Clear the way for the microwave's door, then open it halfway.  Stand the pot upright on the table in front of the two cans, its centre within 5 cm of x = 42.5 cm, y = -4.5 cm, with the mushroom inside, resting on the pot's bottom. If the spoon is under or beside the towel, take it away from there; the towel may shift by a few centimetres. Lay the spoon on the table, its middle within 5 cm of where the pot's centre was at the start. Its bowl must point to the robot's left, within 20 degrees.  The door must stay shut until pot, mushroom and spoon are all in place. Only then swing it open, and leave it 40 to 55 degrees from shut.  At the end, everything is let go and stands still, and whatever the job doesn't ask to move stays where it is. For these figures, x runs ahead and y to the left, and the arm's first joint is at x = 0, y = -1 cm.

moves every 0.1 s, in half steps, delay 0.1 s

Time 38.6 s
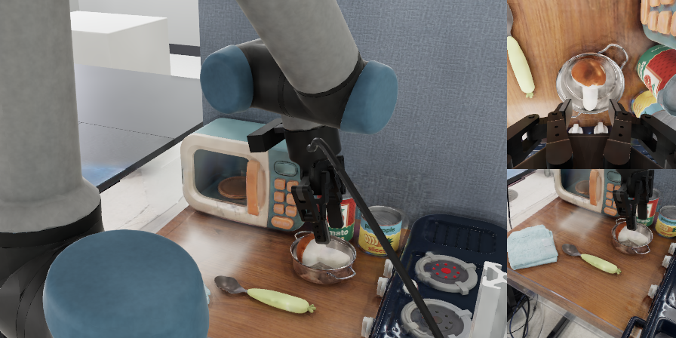C524 R527600423521597488549501587045

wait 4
R500498502502500498500
R496498504504506498500
R491498509508512499500
R486498512510520499500
R482498516514526498500
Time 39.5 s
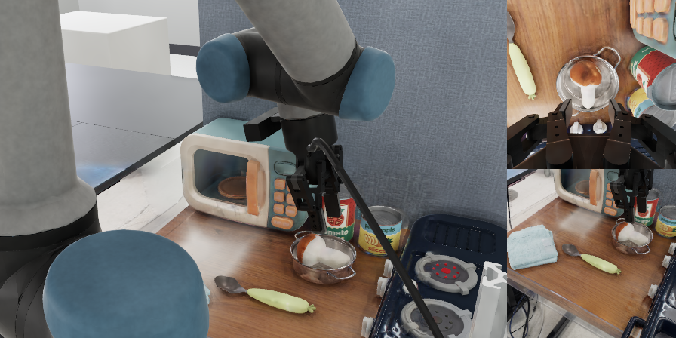C524 R526598424521597490553498585045

R478498519516532498500
R471498523518536498500
R469498525520540500500
R465496524522544501500
R463496526526548503500
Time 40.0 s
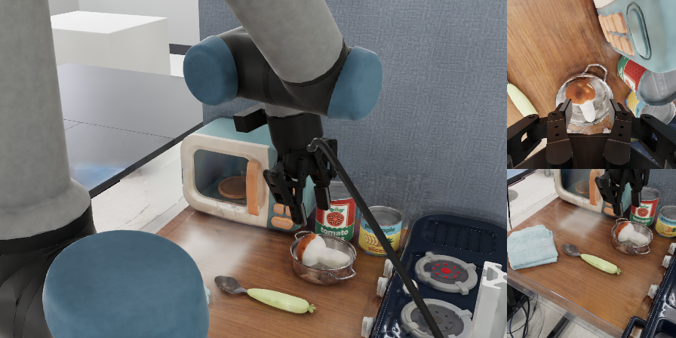C524 R520597430520598498576485563045

R460494528526550503500
R458494529526552505500
R458492529525552507500
R457492527525552509500
R457492525525550511500
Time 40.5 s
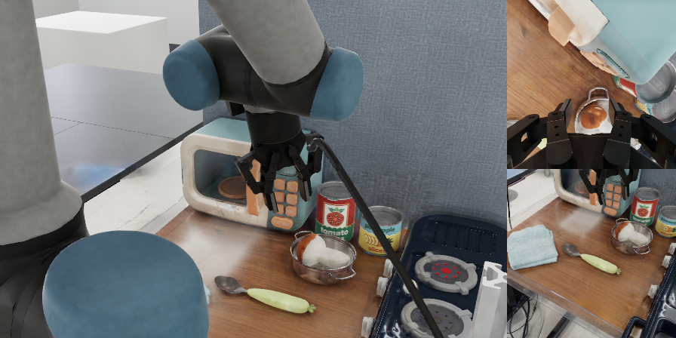C524 R512596436518598509594480528045

R457492525525548511500
R457492523523548513500
R457490521521546513500
R460490517518542514500
R464492516518538514500
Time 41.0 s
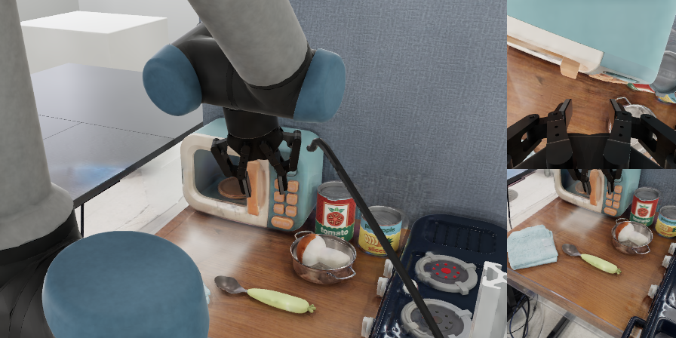C524 R503593441515597520598487488045

R468494514516534514500
R472494513513528512500
R477494509509522509500
R481496506507516507500
R488498503505510505500
